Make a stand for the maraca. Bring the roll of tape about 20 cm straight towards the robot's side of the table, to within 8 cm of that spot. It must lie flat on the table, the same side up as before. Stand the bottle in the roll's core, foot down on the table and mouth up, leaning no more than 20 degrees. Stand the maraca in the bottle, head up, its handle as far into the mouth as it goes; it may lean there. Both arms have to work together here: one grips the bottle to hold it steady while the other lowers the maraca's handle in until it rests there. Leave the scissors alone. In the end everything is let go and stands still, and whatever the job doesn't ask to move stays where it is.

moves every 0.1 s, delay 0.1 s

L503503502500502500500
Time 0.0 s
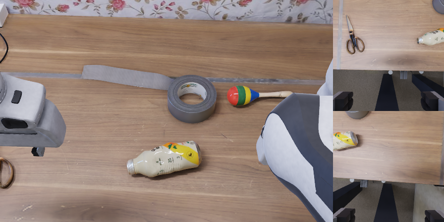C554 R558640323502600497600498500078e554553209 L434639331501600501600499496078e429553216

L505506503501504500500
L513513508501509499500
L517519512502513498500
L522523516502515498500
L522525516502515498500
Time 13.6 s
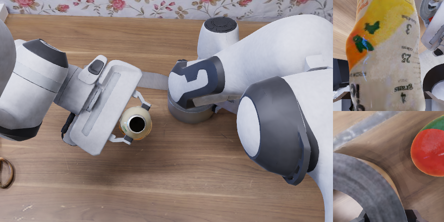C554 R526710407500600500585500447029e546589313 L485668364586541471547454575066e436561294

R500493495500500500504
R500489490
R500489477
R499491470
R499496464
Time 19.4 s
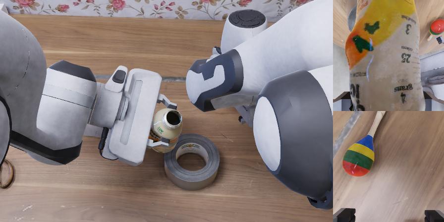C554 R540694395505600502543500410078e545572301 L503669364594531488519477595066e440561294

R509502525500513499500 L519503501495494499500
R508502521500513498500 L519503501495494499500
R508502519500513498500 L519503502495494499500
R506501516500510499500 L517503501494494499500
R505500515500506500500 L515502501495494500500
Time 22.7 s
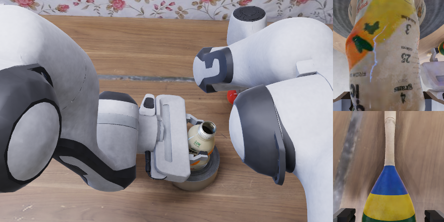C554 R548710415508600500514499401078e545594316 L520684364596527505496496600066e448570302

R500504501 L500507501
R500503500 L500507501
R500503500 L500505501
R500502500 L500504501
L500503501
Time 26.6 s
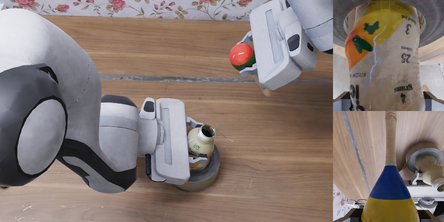C554 R536649392424565505498505400055e563559285 L520687364596526505496496600066e448572304

R490473477500503519500 L500502500
R491473476500503519500 L500502500
R491473476500503519500 L500502500
R490475477500503518500 L500502500
R490478477500503518500 L500502500
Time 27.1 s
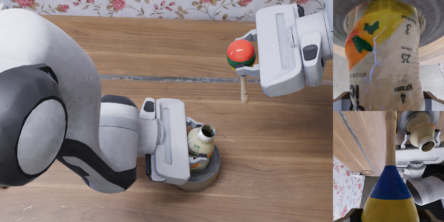C554 R531635381407535509491503400055e564554276 L520687364596526505496496600066e448572304

R491482479500502518500 L500502500
R492486479500502518500 L500502500
R493490481500502513500 L500502500
R493493482500502508500 L500502500
R493494484500501503500 L500502500
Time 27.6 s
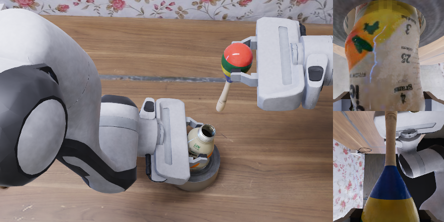C554 R527629372401511512488501401055e563552271 L520687364596526505496496600066e448572304

R494496486 L500502500
R497500491 L500502500
R497500492 L500502500
R497500492 L500502500
R497499492 L500502500
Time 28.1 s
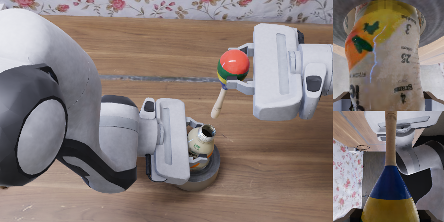C554 R525627367401510512488501401055e561550266 L520687364596526505496496600066e448572304

R497499493 L500502500
R497500494 L500502500
R497501494 L500502500
R497500494 L500502500
R497499494 L500502500
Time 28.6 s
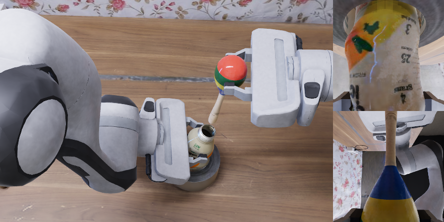C554 R523627363401510512488501401055e560549263 L520687364596526505496496600066e448572304

R498499496 L500502500
R499500498 L500502500
L500502500
L500502500
L500502500
L500502500
L500502500
L500502500
L500502500
L500502500
L500502500
L500502500
L500502500
R499502499 L500502500
R499504499 L500502500
R498509499 L500502500
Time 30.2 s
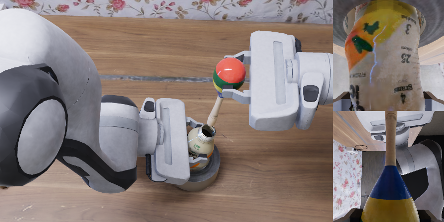C554 R522628362401510513487501401055e559549263 L520687364596526505496496600066e448572304

R498513500 L500502500
R497520500 L500502500
R497523501 L500502500
R497528501 L500502500
R497531502 L500502500
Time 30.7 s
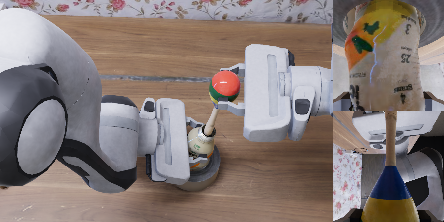C554 R521637362401510513487501401055e561551268 L520687364596526505496496600066e448572304

R496530502 L500502500
R496527503 L500502500
R497522502 L500502500
R498520502 L500502500
R498518502 L500502500
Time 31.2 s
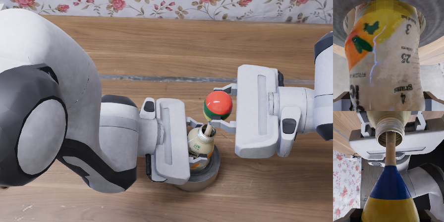C554 R520651362401510513487501401055e564555278 L520687364596526505496496600066e448572304

R498515502 L500502500
R498508502 L500502500
R499506501 L500502500
R499507501 L500502500
R499508501 L500502500
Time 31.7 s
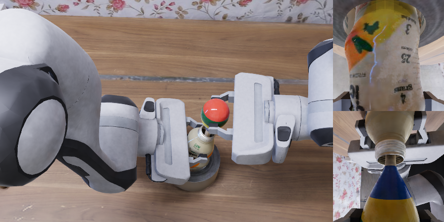C554 R519657363401510513487501401055e566557282 L520687364596526505496496600066e448572304

R499507502 L500502500
R499505502 L500502500
R499505501 L500502500
R499506501 L500502500
R499506501 L500502500
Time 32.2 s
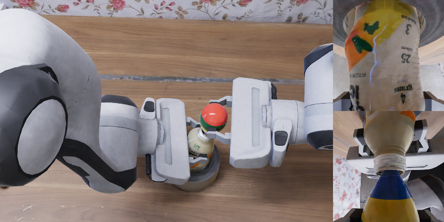C554 R519661363401510513487501401055e567559285 L520687364596526505496496600066e448572304

R499503501 L500502500
L500502499
L500502499
L500502499
L500502499
L500502499
L500502499
L500502499
L500502499
L500502499
L500502499
L500502499
L500502499
R500500500499500500524 L500502499
R500500500499500499524 L500502499
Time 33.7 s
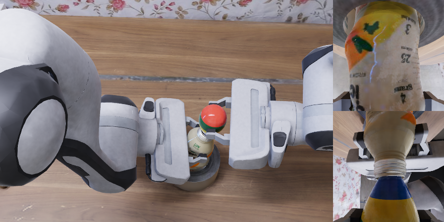C554 R519662363401510512488501401057e567560286 L520687364596526505496496600066e448572304

R501500500500500499517 L500502499
R502500499 L500502499
R506499498 L500502499500500501514
R511498497 L500502499500500501513
R522497496 L500500499500500500510
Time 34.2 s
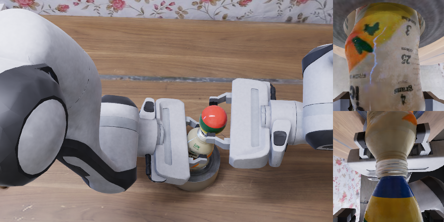C554 R520662363401510513487500401077e567560285 L520688364596527505496496600074e448572304

R530496496 L500494501
R532493496 L498495501
R528491496 L498497499
R521490497 L489495499
R519490497 L481493499
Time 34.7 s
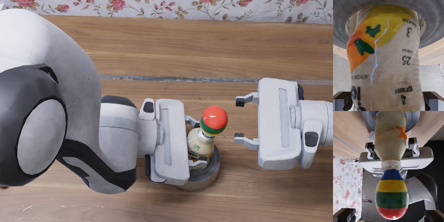C554 R533659361401510513487501401077e570559283 L520687364596527505496496600078e448572304

R517491497 L474490498
R516491497 L475490497
R513493498 L479490497
R512493499 L481489498
R511495499 L485489498
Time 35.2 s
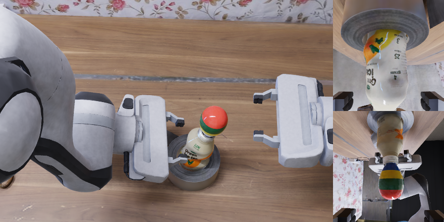C554 R541655360401510513487501401077e572557280 L508683364596527505496496600078e443568301

R510495498 L488489498
R506497499 L493493498
R504498499 L495494499
R504499500 L495494499
R505498499 L495493499
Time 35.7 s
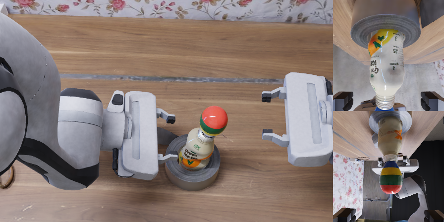C554 R545653359401510513487501401077e572557279 L503679364596527505496496600078e441565298

R504498499 L494492498
L495493499
L496494499
L497494499
L499495499
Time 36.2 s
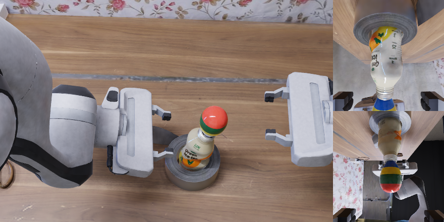C554 R546653359401510512487500401077e573557279 L501677364596527505496496600078e440563296

L499496499
L499498499
hold
hold
hold
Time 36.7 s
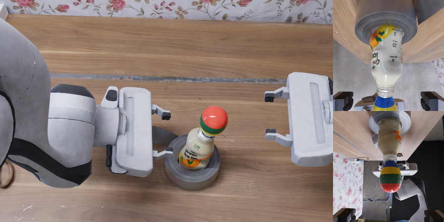C554 R546653359401510512488500401077e573557278 L501676363596527505496496600078e440563296

hold
hold
hold
hold
hold
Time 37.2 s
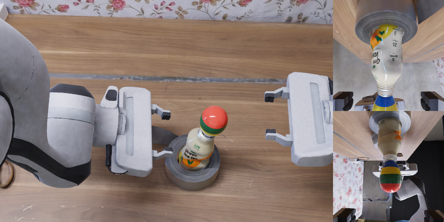C554 R546653359401510512488500401077e573557278 L501676363596526505496496600078e439563295

hold
hold
hold
hold
hold
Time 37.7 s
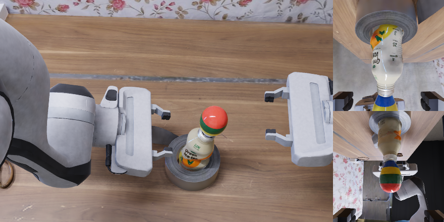C554 R546653359401510512488500401077e573557278 L501676363596526505496496600078e439563295

done
